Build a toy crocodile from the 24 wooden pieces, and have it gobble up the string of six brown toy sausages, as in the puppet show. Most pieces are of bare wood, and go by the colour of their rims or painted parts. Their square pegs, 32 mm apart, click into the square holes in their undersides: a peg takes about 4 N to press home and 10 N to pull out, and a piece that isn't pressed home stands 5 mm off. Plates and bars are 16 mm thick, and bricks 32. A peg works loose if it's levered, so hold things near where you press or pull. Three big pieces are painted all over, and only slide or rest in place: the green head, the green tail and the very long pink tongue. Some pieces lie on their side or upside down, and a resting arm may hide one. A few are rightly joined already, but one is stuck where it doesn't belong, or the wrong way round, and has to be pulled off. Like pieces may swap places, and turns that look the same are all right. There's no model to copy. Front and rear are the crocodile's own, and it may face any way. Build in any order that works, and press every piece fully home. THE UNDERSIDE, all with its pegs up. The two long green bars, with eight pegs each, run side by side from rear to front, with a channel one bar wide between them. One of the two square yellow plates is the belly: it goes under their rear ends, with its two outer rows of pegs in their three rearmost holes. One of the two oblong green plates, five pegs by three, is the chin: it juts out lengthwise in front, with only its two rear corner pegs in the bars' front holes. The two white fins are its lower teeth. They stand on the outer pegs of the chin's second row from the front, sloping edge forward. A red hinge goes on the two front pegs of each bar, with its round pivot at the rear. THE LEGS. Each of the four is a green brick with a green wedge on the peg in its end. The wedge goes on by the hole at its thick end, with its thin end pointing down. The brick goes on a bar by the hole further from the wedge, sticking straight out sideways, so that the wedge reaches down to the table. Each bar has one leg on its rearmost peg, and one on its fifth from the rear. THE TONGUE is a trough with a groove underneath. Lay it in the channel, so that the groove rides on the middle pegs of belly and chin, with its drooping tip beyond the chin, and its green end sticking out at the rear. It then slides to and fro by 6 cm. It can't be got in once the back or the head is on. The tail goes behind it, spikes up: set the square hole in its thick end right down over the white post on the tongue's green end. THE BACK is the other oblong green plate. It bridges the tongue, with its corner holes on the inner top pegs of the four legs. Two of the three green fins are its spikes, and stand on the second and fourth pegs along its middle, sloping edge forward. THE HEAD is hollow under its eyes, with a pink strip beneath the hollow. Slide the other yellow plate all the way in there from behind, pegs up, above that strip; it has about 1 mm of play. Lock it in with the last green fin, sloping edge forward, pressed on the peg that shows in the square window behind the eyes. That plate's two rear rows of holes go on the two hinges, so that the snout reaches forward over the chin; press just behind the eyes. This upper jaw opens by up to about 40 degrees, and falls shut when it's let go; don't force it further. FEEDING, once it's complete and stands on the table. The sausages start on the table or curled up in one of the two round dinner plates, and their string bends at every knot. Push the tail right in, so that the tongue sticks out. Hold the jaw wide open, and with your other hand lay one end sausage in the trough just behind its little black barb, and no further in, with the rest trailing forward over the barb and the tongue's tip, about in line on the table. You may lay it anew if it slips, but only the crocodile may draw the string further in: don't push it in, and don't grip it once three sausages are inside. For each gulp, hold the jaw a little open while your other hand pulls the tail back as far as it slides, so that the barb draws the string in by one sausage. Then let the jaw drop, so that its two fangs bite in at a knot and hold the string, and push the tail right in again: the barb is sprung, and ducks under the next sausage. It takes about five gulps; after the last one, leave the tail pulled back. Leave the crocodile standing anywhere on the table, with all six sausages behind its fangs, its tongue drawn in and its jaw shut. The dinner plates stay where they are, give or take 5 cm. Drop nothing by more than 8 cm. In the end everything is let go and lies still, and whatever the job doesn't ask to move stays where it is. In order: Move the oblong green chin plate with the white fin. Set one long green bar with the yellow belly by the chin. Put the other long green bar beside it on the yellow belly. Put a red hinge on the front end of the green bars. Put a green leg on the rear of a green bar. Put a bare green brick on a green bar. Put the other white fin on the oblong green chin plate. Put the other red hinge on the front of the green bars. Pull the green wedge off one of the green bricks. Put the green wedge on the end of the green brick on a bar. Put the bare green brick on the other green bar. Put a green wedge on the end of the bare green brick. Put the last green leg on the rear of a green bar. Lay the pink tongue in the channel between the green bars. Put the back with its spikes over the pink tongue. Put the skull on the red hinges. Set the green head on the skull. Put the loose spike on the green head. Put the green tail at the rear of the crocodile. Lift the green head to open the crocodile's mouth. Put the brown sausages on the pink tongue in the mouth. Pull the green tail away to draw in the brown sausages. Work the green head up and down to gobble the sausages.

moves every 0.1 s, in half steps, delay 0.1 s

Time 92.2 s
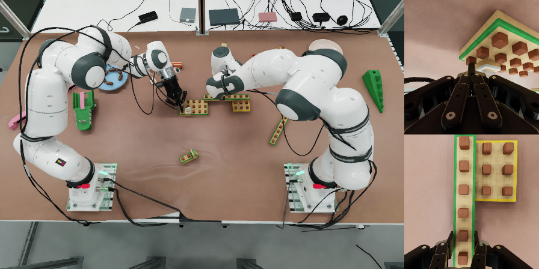C565 R523766431508600505502505400032e573630348 L468764409533571438587502549000e396636376

R498512474 L488540500508502503500
R498512474 L488540500508502503500
R498512474 L488540500508504503500
R499502480 L488540500508502503500
R500494486498502500490 L488540500508502503500
R499484492 L488540498508504503500
R500474498500500500490 L488540498508504503500
R495460493508500487490 L488540500508502503500
R490448485517498475490 L488540500508502503500
R486438476523498464490 L488540500508504503500
R479436467528500458490 L488540500508502503500
R479436467530502455490 L488540500508502503500
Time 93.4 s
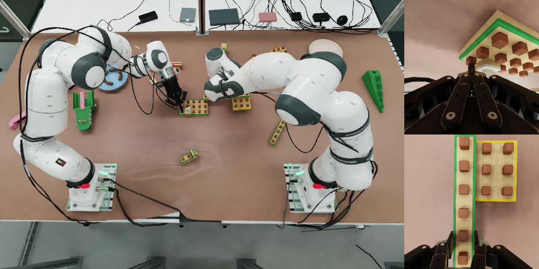C565 R521761428520597514505513401032e571629342 L468764409533571438587502549000e396636376

R482438474534502453490 L488540498508504503500
R493456495527502464490 L488540500508504503500
R500474512521502475490 L488540500508502503500
R508486525514504484490 L488540500508502503500
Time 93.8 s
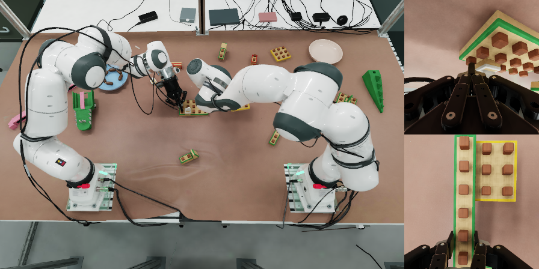C565 R517754422534591523509522403032e567630334 L468764409533571438587502549000e396636376

R514490530510504488490 L488540500508504503500
R514488526508504489490 L488540500508504503500
R509486519509504491490 L488540500508502503500
R504488514507502493490 L488540498508502503500
